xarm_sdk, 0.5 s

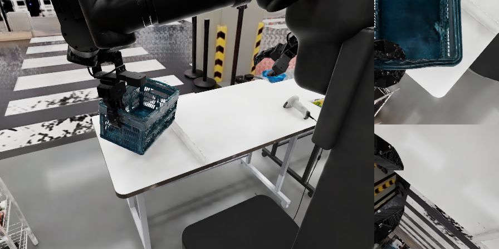R 424 -237 272, 72 -2 -70, 55 62 55, 69. L 390 466 194, -3 0 -100, -64 77 2, 11. Camera -361 584 660, 74 -39 -55, -47 -88 1
right.set_servo_cartesian([424.4, -237.0, 271.8, 141.6, 27.1, 118.6])
right.set_gripper_position(627)
left.set_servo_cartesian([390.2, 466.4, 193.8, 179.0, -1.3, -140.3])
left.set_gripper_position(104)

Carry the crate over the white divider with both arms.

right.set_servo_cartesian([426.9, -109.5, 289.3, 157.7, 28.1, 143.3])
left.set_servo_cartesian([430.7, 453.0, 221.9, 180.6, 5.0, -157.2])
left.set_gripper_position(0)
